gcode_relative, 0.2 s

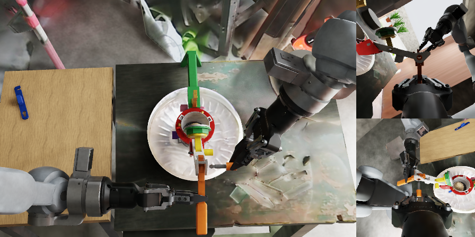R 373 -19 202, -34 47 -81, 93 9 -34, 14. L 313 33 170, 7 -100 -2, -43 -4 90, 12. Camera 92 60 959, 43 4 -90, 8 -100 0

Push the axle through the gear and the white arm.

T1 G91 G1 X0.1 Y0.9 Z0.2 A0.0 B0.4 C0.5 S0.0
T2 G91 G1 X0.0 Y0.0 Z0.0 A0.0 B0.0 C0.0 S0.0
